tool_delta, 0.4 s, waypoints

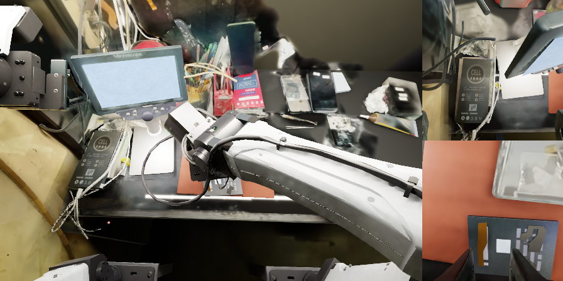R 2 479 193, -3 96 27, 99 -1 14, 29. L -264 254 228, 2 88 48, 100 -1 -3, 98. Camera 556, 0 87 49, 100 0 0

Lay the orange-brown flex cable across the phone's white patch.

R488494536499497502499
